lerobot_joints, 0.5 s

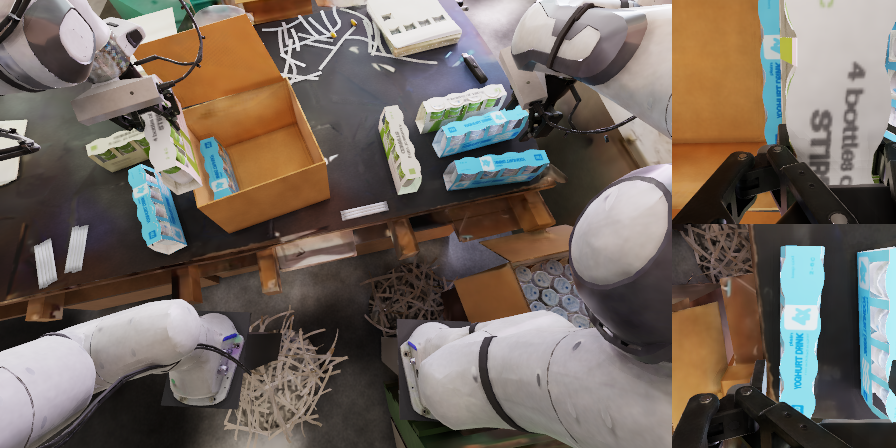R joints 23 0 -40 -121 -1 121 63, 519 -459 258, -1 0 -100, 99 17 -1, 88. L joints 20 -17 -12 -131 -3 115 -16, 456 363 310, 0 0 -100, -41 91 0, 52. Camera 43 -70 825, 35 5 -94, 4 -100 -4
{"right_j1.pos": 23.2, "right_j2.pos": -0.5, "right_j3.pos": -39.9, "right_j4.pos": -121.0, "right_j5.pos": -0.6, "right_j6.pos": 120.9, "right_j7.pos": 63.0, "right_grip.pos": 99, "left_j1.pos": 19.5, "left_j2.pos": -17.4, "left_j3.pos": -11.6, "left_j4.pos": -131.4, "left_j5.pos": -3.5, "left_j6.pos": 114.6, "left_j7.pos": -15.5, "left_grip.pos": 59}

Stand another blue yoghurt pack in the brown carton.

{"right_j1.pos": 19.4, "right_j2.pos": 7.2, "right_j3.pos": -40.2, "right_j4.pos": -122.6, "right_j5.pos": 6.1, "right_j6.pos": 128.3, "right_j7.pos": 55.0, "right_grip.pos": 100, "left_j1.pos": 16.0, "left_j2.pos": -13.6, "left_j3.pos": -13.7, "left_j4.pos": -131.7, "left_j5.pos": -8.5, "left_j6.pos": 120.1, "left_j7.pos": -18.6, "left_grip.pos": 14}
